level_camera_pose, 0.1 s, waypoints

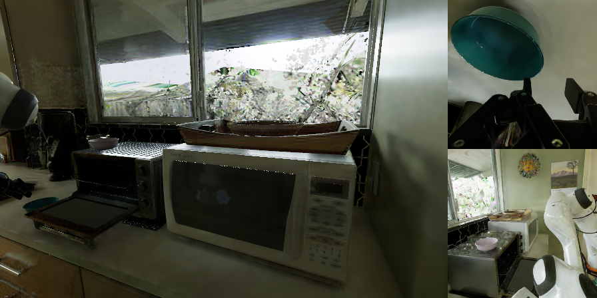R -852 354 865, 24 77 59, -97 24 8, 43. Camera 428, 0 19 98, 100 2 0
R287589466524577559403524508043

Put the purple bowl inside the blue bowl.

R290570462525576560404526507043
